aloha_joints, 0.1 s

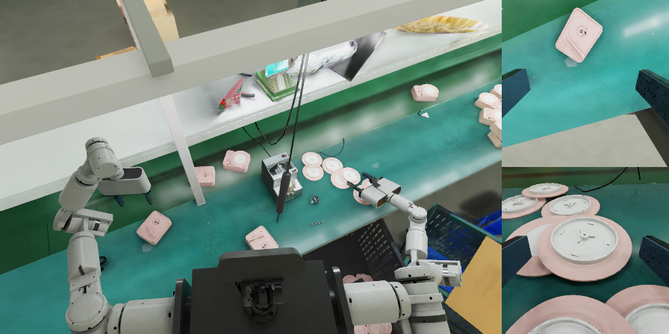R joints -80 51 100 -52 108 57 -88, 602 -532 32, 79 46 -40, 48 -88 -7, 94. L joints -157 -65 129 -103 -75 133 -63, 411 413 308, -3 0 -100, -1 -100 0, 94. Camera -103 21 1254, 56 -3 -83, -7 -100 -1
[-2.733, -1.135, 2.255, -1.798, -1.314, 2.317, -1.094, 1.00, -1.400, 0.898, 1.742, -0.916, 1.878, 0.999, -1.540, 1.00]

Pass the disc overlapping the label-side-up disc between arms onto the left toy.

[-2.733, -1.135, 2.255, -1.798, -1.314, 2.317, -1.094, 1.00, -1.395, 0.908, 1.743, -0.893, 1.885, 1.005, -1.567, 1.00]
